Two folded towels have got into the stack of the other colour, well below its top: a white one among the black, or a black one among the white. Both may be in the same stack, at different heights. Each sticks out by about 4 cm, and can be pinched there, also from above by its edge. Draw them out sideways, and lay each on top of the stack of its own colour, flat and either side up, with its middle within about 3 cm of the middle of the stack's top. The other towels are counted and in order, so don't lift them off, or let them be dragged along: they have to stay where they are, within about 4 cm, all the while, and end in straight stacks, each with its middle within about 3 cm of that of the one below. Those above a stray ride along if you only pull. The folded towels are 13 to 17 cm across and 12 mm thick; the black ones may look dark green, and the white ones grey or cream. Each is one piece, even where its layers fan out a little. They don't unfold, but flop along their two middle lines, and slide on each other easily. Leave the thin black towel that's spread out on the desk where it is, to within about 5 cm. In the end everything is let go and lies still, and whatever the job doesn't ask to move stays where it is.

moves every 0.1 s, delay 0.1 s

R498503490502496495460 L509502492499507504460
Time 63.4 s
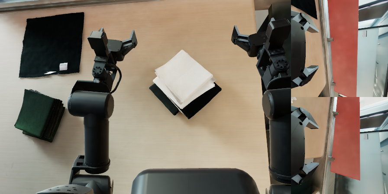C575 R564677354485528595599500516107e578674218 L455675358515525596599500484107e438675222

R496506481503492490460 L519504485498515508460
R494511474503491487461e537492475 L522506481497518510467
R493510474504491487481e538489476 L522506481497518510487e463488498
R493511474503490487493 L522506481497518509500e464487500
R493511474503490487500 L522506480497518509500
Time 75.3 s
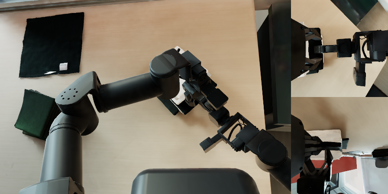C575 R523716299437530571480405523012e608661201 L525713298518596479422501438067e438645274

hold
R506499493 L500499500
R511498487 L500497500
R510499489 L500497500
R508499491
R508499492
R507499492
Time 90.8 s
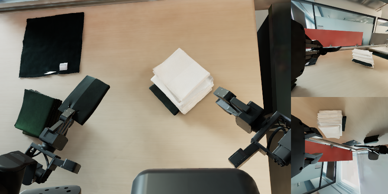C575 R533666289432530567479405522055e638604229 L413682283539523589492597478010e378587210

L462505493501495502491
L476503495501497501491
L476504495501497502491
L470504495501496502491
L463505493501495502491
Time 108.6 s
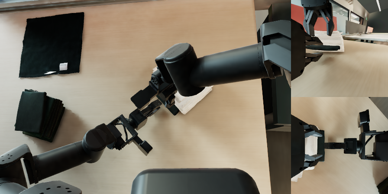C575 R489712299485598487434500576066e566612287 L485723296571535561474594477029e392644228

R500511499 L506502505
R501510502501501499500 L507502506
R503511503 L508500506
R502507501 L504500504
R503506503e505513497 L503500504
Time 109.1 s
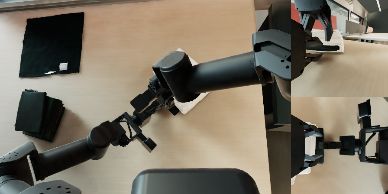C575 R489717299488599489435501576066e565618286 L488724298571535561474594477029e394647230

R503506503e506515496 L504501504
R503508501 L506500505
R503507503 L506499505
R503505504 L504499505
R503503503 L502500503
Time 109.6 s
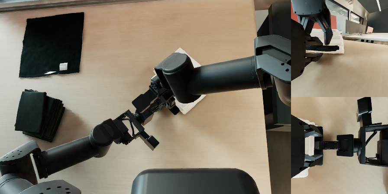C575 R489720299488599489435501576066e566622285 L490724300571535561474594477029e396649231

R503502502e503506498
R502502502e503505498
R501501500
hold
hold
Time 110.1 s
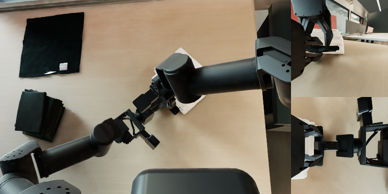C575 R490721300488599489435501576066e566624285 L491724301571535561474594477029e396649231

hold
hold
hold
hold
hold
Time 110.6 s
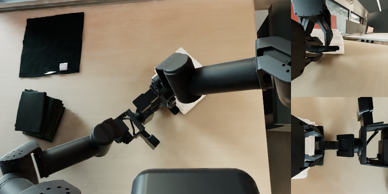C575 R490720300488599489435501576066e566624285 L491724301571535561474594476029e396649231

hold
hold
hold
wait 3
L500500500501500500471
L500500500501500500471
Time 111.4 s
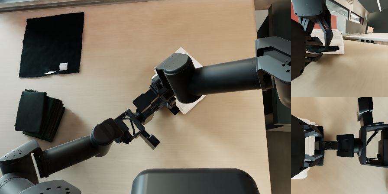C575 R490720300488599489435501576066e566624285 L491724301571535562474594477024e396649231

L500501499500500500482
L499501499500500500487
L499501499500500500487
L499501499500500500487
hold
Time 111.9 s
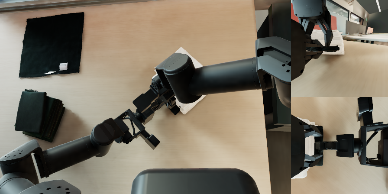C575 R490720300488599489435501576066e566624285 L491724301571534562474594477014e396649231

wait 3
L494500494
L488500489
L480500482
L476500478
Re504508497 L473501475
Re504510497 L472502474
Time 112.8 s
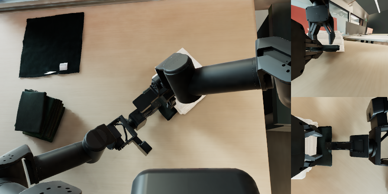C575 R490720300488599490435500576066e567624285 L483723294571533562475594478013e391644227

L481502481
L481502481
L478499478
L481501482
R500498500 L482499483500500500490
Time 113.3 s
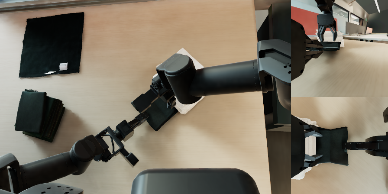C575 R490720300488599489435501576066e568626284 L471724284571535562474594477011e386637222

R500497499e504508497 L479496480500500499491
R500497500e504509497 L482499483500500500491
R497485497 L487492486500499500491
R496470496 L486484486500498500491
R494463498 L483483484500497500491
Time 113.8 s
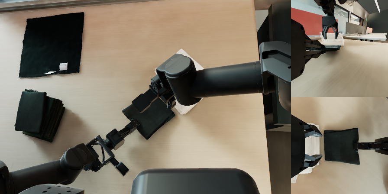C575 R489714298489599489435501576066e570625284 L460721275569535563474594477010e382627219

R498457502500499501500 L485470488500495499491
R502450504 L485457491500492499491
R511450515 L481452502500491499491
R518454521500500502500 L478455509500491499491
R526459527 L473458520501491500491
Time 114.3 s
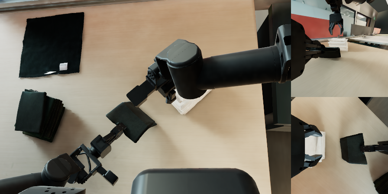C575 R492695300488598487434502575066e575615286 L451705272562535570477594473010e378611216

R528461529 L472460525501491500491
R528462528500500501500 L472460527502492499491
R528462528 L473460526502492499491
R518477520 L485475517502495500491
R506491509 L498489507e501491503
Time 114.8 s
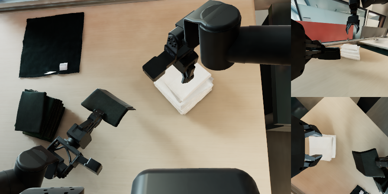C575 R505677313487598486434502575066e587605285 L436688283550536579482593470010e377592215

L503497502e500498505
L502498501
L502497501
L501497501
L501498501
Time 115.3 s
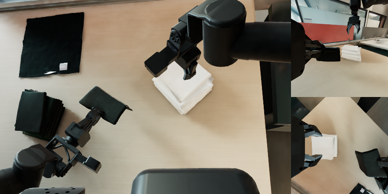C575 R506675314486598486434501575066e588604285 L436686284549535580482594470010e378590216

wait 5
L485500504500498500491
L471500508500496500491
L462500511501495501491
L475500508
L475500508500497501491
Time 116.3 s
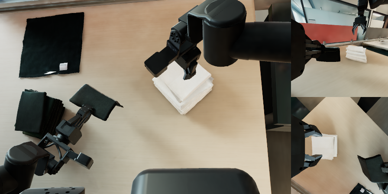C575 R506675314486598487434501575066e588604285 L425686287545534583484594470010e378588216

L470499509500496500491
L463499512501495501491
L475500508501497500491
L475500508501497500491
L470500509500496500491
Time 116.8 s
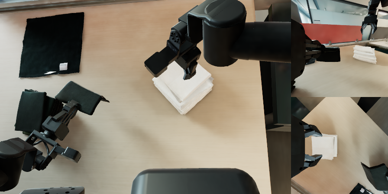C575 R506675314486598487434501575066e588604285 L413686291540534585486594469010e378587216

L464500511501495500491
L476499508501497500491
L476500508500497501491
L470500509500496500491
L463500511501495500491
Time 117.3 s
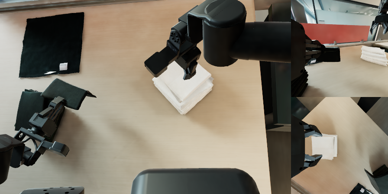C575 R506675314486598487434501575066e588604285 L398686295534534588488594469010e378587216

L476500508501496500491
L476499508501496500491
L471500509500496500491
L463500511500495500491
L476500508501497500491
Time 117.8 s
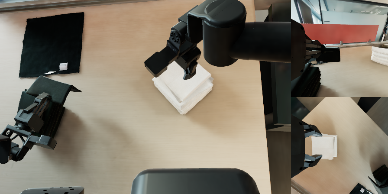C575 R506675314486598487434501575066e588604285 L383686299527533590491594468010e378590216

L476500506501497500491
L470501506500496500491
L462501507501494501491
L475501505501496500491
L477503498500497500491
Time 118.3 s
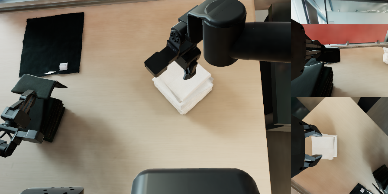C575 R506675314486598487434501575066e588604285 L367686302520532593493595469010e377595217

L471504492500496500491
L465506489500495500491
L477507477
L488506467
L495507468
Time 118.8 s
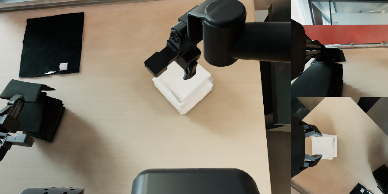C575 R506675314486598487434501575066e588604285 L356687297515530594496595470010e377599217

L495511469
L495515467
L496516472
L498517476
L497517479
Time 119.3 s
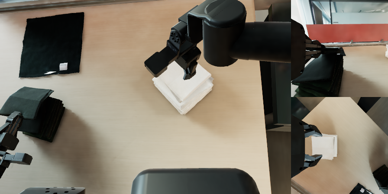C575 R506675314486598487434501575066e588604285 L353692282515531594495595469010e377600216

L498519479
L499513486
L499513491
L499513494
L501513495
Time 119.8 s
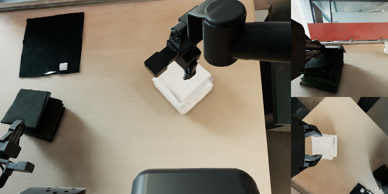C575 R506675314486598487434501575066e588604285 L352699276515531594495595469010e377606216

L501510496
L500509496
L500509496
L501509496
L501510495
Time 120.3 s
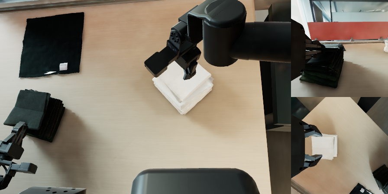C575 R506675314486598487434501575066e588604285 L352702275515531594495595469010e377611216

L501507496
L501505496
L501504497
L501504497
L502504497
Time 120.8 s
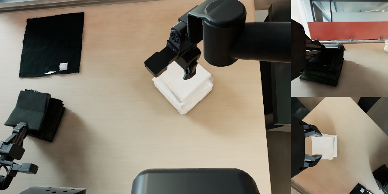C575 R506675314486598487434501575066e588604285 L352704274515531594495595470010e378612216

L502504497
L501503497
L501502498
L501502499
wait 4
L500500500494500501517
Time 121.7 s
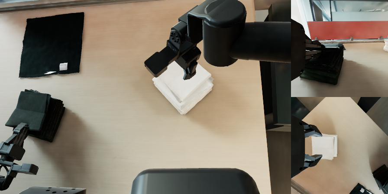C575 R506675314486598487434501575066e588604285 L352704274515531594495595469010e378611216

L500499500488500502517
L499494498487500502516
L496490497488500503508
L495489488490500502500
L494486481493499502500
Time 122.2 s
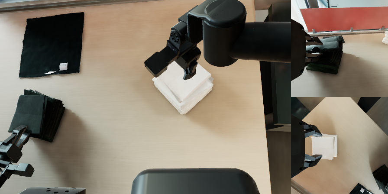C575 R506675314486598487434501575066e588604285 L352705270514553584492585448029e377600216

L497476481494499501516
L500465486495499501515
L504454498495500502525
L510450505493500502518
L507465509498499501511
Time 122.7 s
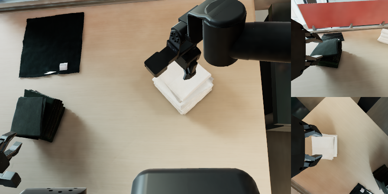C575 R506675314486598487434501575066e588604285 L353692261513565575490576436053e379583216

L502485508
L501497505
L499496505
L498496505
L498496505
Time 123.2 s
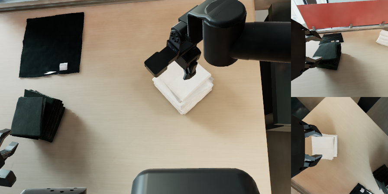C575 R506675314486598487434501575066e588604285 L355686262512566574490575435059e382575216

L499496504
L499497503
L499498502
hold
hold
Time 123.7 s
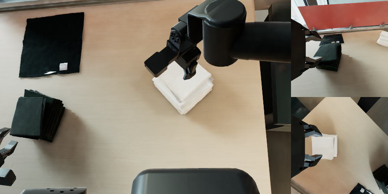C575 R506675314486598487434501575066e588604285 L355686263512565575490576436059e381576216

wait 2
L491510494503500500460
L482519488506500499460
L479528481506499498460
L478529482507499499470
L480530483507499499483
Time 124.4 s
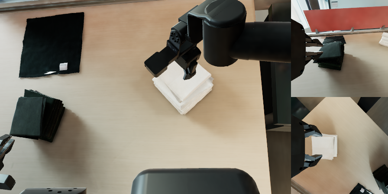C575 R506675314486598487434501575066e588604285 L347692260512557581492582444011e378588215

L483529485506499499500
L490532492506500499500
L496535498506500499500
L500525499503500499500
L502518502502499500500
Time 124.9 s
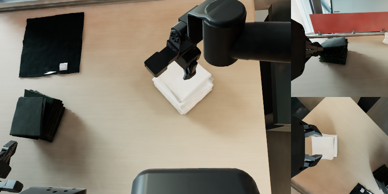C575 R506675314486598487434501575066e588604285 L342706257512546588494589454000e378613214

L502516507503499500500
L505515505
L504506508
L503500511
L503500508
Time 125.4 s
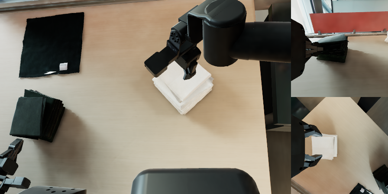C575 R506675314486598487434501575066e588604285 L343712260512544589495590457000e379621214

L503500507
L503501507
L504500508
L503500504
L503500504
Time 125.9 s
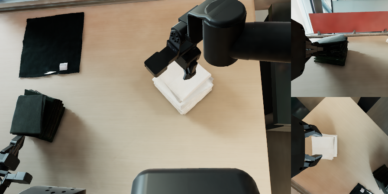C575 R506675314486598487434501575066e588604285 L344712263512543589495590457000e379619215

L502501506
L503500507
L503500506
L502500503
hold
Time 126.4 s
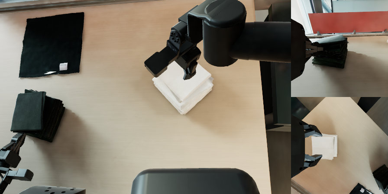C575 R506675314486598487434501575066e588604285 L345711266512543589495590457000e379618215

hold
hold
hold
hold
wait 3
L499499490
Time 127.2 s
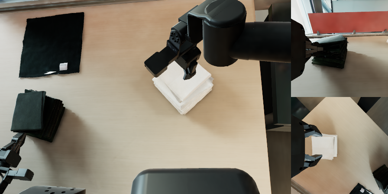C575 R506675314486598487434501575066e588604285 L345712266512543589495590457000e378617215

L498498480
L498484473495500501540
L498469473490500501540
L501456481489500502540
L509457488489500501540
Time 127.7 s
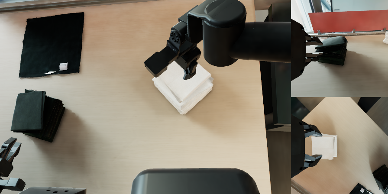C575 R506675314486598487434501575066e588604285 L344703257511550586493586450034e377604214

L512455493489500501530
L512454495489500501517
L508472498494500500505
L504492500
L503502499
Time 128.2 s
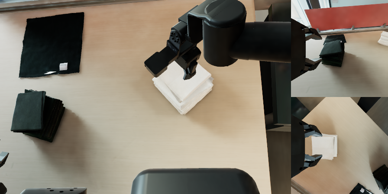C575 R506675314486598487434501575066e588604285 L348684254510563577491577437069e381578215

hold
hold
hold
hold
hold
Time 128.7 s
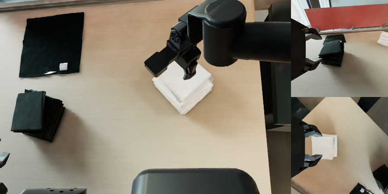C575 R506675314486598487434501575066e588604285 L348684254510563577492577437069e381578215

hold
hold
hold
hold
hold
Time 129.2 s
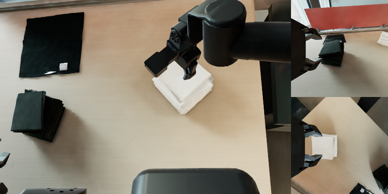C575 R506675314486598487434501575066e588604285 L348685254510563577492577437069e381578215

hold
hold
hold
hold
hold
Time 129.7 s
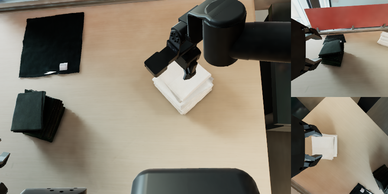C575 R506675314486598487434501575066e588604285 L348685254510563577492577437069e381578215

done
